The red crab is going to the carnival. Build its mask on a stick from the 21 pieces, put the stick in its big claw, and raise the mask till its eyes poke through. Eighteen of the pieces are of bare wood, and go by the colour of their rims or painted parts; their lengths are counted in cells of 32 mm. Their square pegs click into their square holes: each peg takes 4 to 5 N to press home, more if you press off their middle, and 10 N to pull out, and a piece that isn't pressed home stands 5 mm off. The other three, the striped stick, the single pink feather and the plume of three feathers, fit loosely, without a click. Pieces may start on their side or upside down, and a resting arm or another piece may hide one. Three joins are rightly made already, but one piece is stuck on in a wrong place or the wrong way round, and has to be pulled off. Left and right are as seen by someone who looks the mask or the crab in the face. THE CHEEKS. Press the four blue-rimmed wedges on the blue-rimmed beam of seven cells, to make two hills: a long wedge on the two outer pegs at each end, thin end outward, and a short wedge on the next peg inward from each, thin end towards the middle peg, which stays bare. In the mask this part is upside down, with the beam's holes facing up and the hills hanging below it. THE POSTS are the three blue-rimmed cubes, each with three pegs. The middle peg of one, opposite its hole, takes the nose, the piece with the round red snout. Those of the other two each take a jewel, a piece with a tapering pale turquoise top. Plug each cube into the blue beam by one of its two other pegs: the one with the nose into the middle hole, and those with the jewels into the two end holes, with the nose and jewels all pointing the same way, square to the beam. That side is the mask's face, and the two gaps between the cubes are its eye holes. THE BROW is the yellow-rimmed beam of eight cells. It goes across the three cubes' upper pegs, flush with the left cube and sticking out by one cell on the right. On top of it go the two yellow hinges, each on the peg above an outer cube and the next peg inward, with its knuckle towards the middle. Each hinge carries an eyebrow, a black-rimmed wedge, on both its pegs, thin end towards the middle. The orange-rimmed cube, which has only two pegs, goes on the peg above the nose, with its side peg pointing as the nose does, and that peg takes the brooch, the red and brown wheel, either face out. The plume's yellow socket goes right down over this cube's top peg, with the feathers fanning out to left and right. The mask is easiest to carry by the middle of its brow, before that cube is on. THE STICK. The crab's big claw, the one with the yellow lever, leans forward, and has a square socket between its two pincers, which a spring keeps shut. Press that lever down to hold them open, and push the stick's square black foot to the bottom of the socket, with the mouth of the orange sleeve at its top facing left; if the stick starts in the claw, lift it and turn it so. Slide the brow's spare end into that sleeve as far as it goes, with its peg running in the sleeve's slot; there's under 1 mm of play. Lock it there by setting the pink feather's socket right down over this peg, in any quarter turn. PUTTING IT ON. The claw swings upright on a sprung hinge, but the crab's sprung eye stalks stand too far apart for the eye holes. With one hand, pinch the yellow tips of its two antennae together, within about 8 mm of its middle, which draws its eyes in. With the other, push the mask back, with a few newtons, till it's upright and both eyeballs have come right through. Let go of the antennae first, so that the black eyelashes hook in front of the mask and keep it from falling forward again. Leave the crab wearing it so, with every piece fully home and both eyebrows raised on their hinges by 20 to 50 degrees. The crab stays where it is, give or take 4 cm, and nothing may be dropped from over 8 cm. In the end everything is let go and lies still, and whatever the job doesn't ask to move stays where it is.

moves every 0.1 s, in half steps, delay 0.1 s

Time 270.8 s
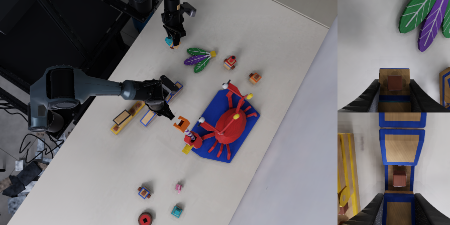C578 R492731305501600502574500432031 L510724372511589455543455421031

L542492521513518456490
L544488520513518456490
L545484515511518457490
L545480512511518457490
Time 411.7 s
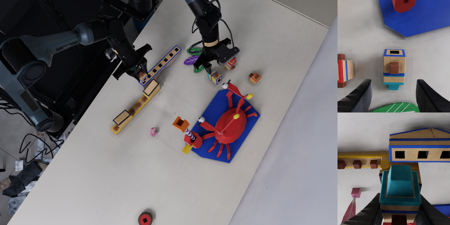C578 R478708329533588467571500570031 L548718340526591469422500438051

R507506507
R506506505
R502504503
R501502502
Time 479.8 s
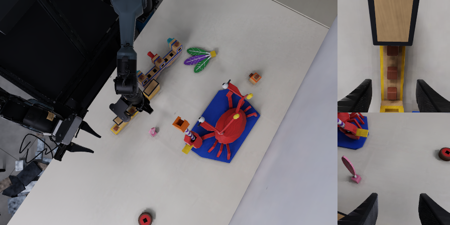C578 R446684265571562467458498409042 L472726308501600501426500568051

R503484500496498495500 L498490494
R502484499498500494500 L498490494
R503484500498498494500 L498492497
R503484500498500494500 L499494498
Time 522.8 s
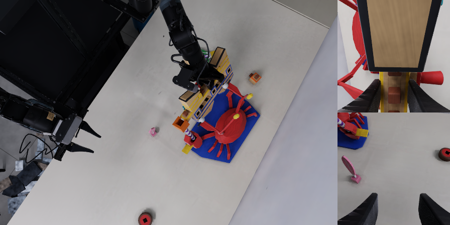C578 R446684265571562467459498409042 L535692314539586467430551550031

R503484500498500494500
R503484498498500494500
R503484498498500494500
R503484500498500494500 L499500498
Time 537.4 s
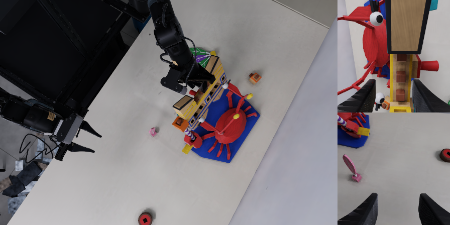C578 R448684265570564468462495407042 L528682309541584465429553546042

R543498506491470526500 L559470510479468515500
R549502509494464529483 L567468511476464515500
R550506511494462529483 L570468511474464516500
R553508511495462528492 L571476513476464518509
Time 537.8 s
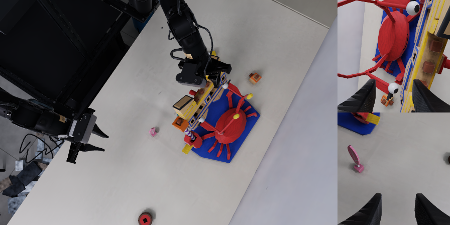C578 R454686266563574476478487403031 L537676310542582461421554528042

R554512513496460525500 L572480515476464518509
R555514515498460524500 L573488516476462518500
R554518518498458524500 L576494517477462519500
R554520518501456522500 L578510520478462521500
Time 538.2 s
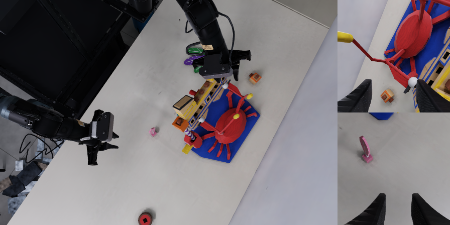C578 R463691267552585489505484401026 L551670313545579459413549501051

R554522518501456519500 L581524523479462522500
R551524520502456516500 L577542526485464523500
R550524521503460515500 L573554526488466524500
R540516518503468510500 L556548519490474520500
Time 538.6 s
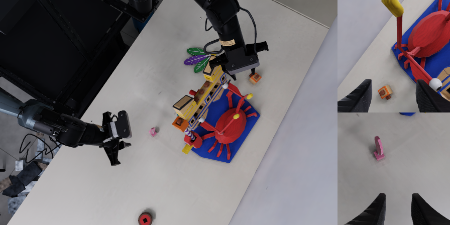C578 R470696269543590500527487405026 L562674317545580460410540481051

R537516518504470509500 L550554521492476520500
R537518518506468508500 L550560521492474520500
R536518519507470507500 L548560522494476519500
R536520519506468505500 L549566527495474521500
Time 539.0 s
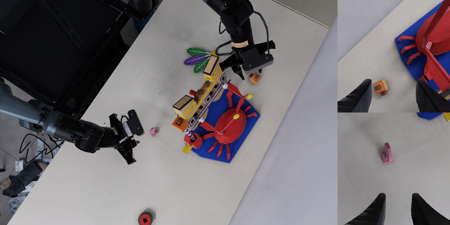C578 R476701271535593510546492411026 L571684321541584464411529465051

R537522520506468505500 L545570529496474522500
R535522522506470505500 L543568528495476521500
R531524519507474503500 L541572532496476522500
R528524519507478503500 L540574535496474522500
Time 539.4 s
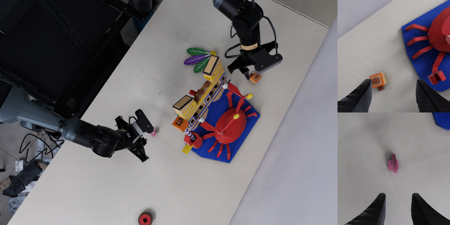C578 R480706273529594516558496418026 L577693325537587468413521455051

R526522519507482500500 L537572535497474520500
R522516516504488499500 L534572537497474520500
R517510513503494498500 L530568535497476520500
R516504508502496496500 L526564533496478518500
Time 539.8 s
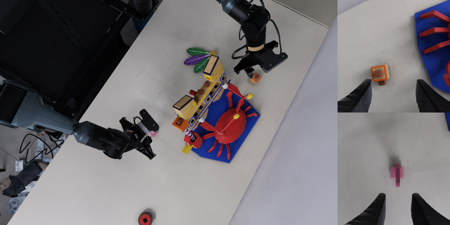C578 R482711275525595521564500423026 L583703331532590472418512444051

R515500507502498496500 L521552526496482515500
R513496505501498494500 L516542523497486512500
R512494503501498494500 L511536519498488511500
R512492503503500493500 L512532516497488510500
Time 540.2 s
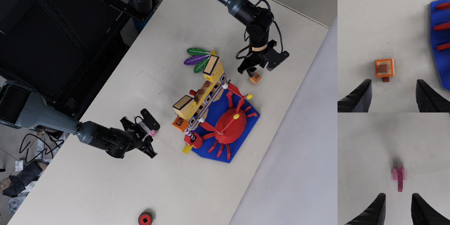C578 R483713276524595522565501424026 L586711335528592474423506437051

R511492505 L511528515497490510500
R510492503 L509524513497490507500
R508494504 L509522513497492507500
R507494503 L507520513497492507500
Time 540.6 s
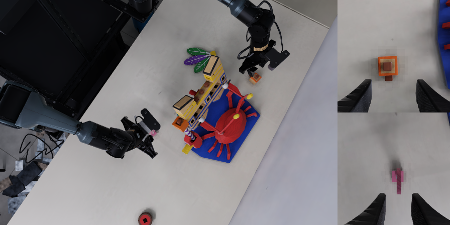C578 R483713276525594522565500424026 L587714337526593475425503433051

R507494503 L507522513497492507500
R507494503 L508522511497492507500
R506494505 L506518508499494506500
R506494505 L505514506498496504500
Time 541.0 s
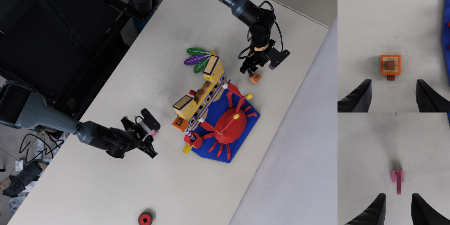C578 R484713276525594522565500424026 L588717338525594476427502431051

R505496504 L502508506
R506496501 L502508506
R504496502 L502508506
R504496502 L502508506
R504496502 L502508506
R504496502 L502508506
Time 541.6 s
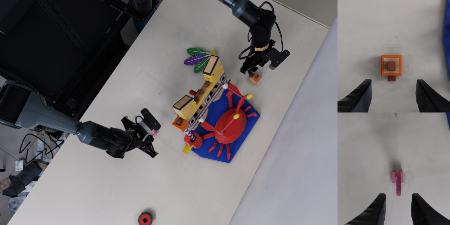C578 R484713276526594522565500424026 L588717338525594475428501431051

R504496502 L501508504
R504496502 L500508503
R504496502 L497508502
R503496500 L497506502
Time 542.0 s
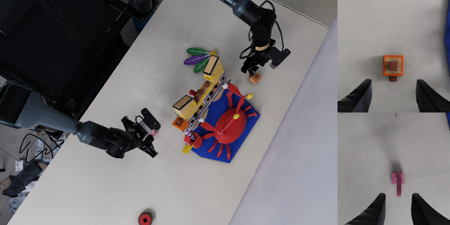C578 R484712277526594523565500424026 L588717339525594475428500430051

L498506501
L498504501
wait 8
R504506502
R506514505500498500500
R509524509
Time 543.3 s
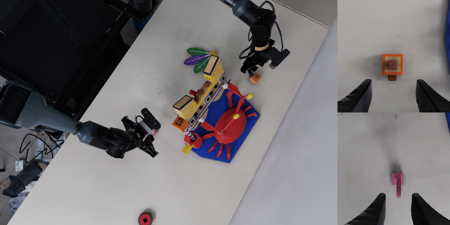C578 R485712277527594523565500424026 L588718339524594475429500430051

R509532509498498501500
R507534510
R503530508
R500528507
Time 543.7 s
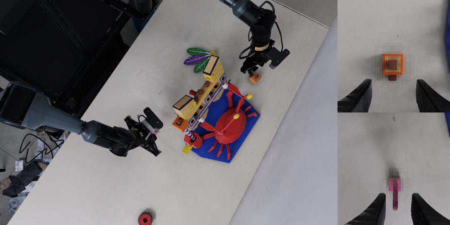C578 R487715278527594522566498425026 L588718339524594475429500430051

R500526507
R499526506501498502500
R497526507
R496524505
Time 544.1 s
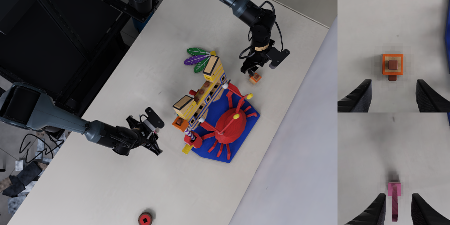C578 R488718279528593522567498425026 L588718339524594475429500430051

R496522505
R495518504
R494514505
R492512503501500504473
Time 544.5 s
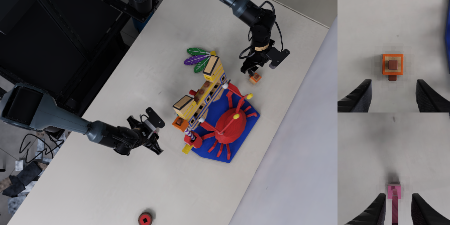C578 R488720279528593523567498426026 L588718339524594475429500430051

R492512503501500504473
R492512503501500504488
R492512503
R492512503
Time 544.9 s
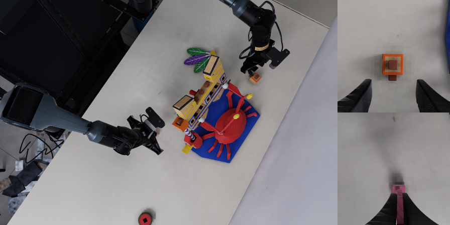C578 R488720279528593523567498426003 L588718339524594475429500430051

R492512503
R492510503
R494510502
R494510502
R494510502
R494510502
R494510502
R494510502
R494508502
R494508502
R494508502
R494508502
R495508504
R494508502
R494508502
R494508502
R494508502
R494508502
R495506504
R497504502
R494504502
R496492501
R497482502
R500460503500500500497
R502438503498498497497
R516408506491494487497
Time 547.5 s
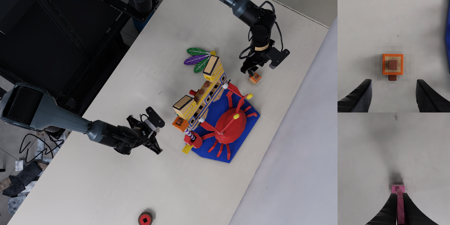C578 R487720280525594523567500426003 L588718339524594475429500430051

R535380507484492477497
R542358514477488468497
R540352521473486465497
R528350529470484465497
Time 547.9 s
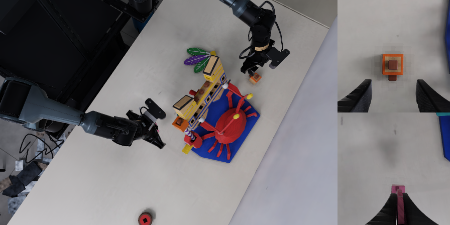C578 R491705283531594515572487432003 L588718339524594475429500430051

R520348535467484465497
R510348535469486463497
R506346535470488462497
R503356528476492463497
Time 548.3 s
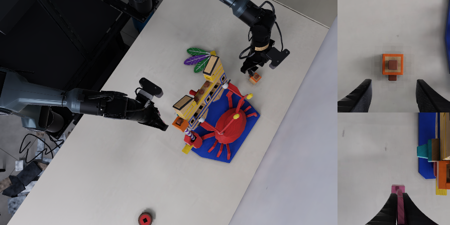C578 R493689289541591505576469443003 L588718339524594475429500430051

R501368522479494464497
R507402507486496471497
R511430495494500477497
R512448489497500482497
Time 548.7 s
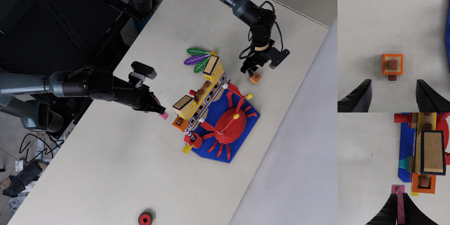C578 R494676293552586498574454452003 L588718339524594475429500430051

R513456488498502484497
R518460487498502484497
R518460487500502483497
R516460488501502484497
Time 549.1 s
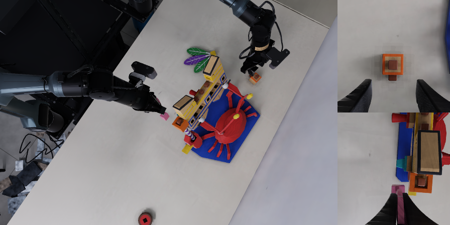C578 R494676293552585497574453452003 L588718339524594475429500430051

R513462488499500486497
R510462490499500486497
R510460493499500486497
R510460493501502487497
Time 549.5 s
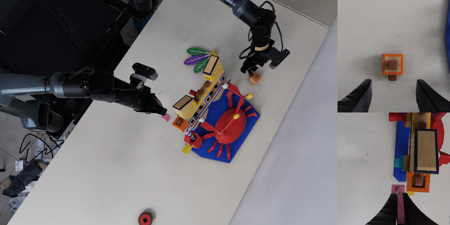C578 R495676292553585497574452452003 L588718339524594475429500430051

R510462493501502487497
R508462494501502487497
R508462494501500487497
R508460494501502487497
R508460494501502487497
R508460494501502487497
R508462494501500487497
R508462494501502487497
R508462494501502487497
R508462494501502487497
R508462494501500487497
R508462494501500487497
R506464495501500487497
R506466495502502489497
R506466495502502489497
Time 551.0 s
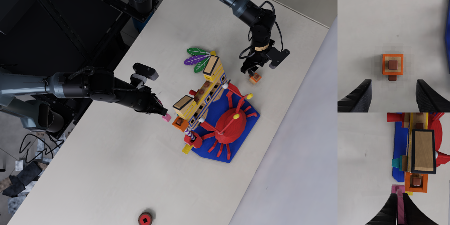C578 R495675292554584497573452452003 L588718339524594475429500430051

R505466496500500490497
R504468495500500490497
R504468495500500490497
R504470495500502490497
R504470495500502490497
R504470495500500490497
R503470498500500490497
R503470498500500490497
R504470495500500490497
R505470496500500490497
R503470498500500490497
R503470498500502490497
R503470498500500490497
R503470498500500490497
R503470498500500490497
R503470498500500490497
R503470498500500490497
R503470498500500490497
R503472498501500492497
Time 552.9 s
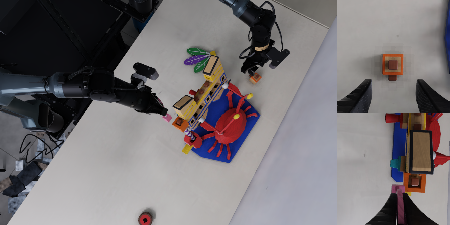C578 R496675292554584497573451452003 L588718339524594475429500430051

R502476496501500492497
R502486496
R502492499
R500496500
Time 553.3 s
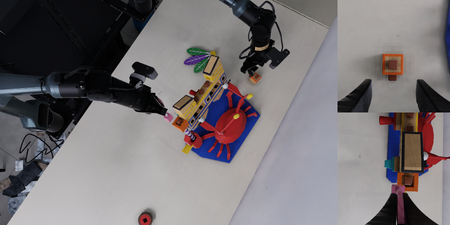C578 R496672291557582497571448452003 L588718339524594475429500430051

R498496501
R498496501
R498496501
R498496501
R498496501
R498496501
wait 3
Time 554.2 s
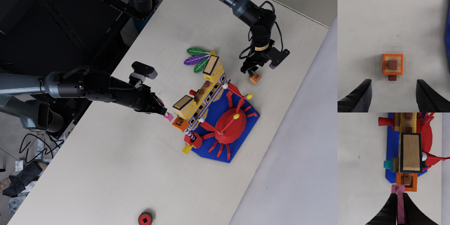C578 R496671291558582497571448452003 L588718339524594475429500430051

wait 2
R501502502500500503497
R504504505498502504497
R513502505
R523504508499502506497
R519510506497502507497
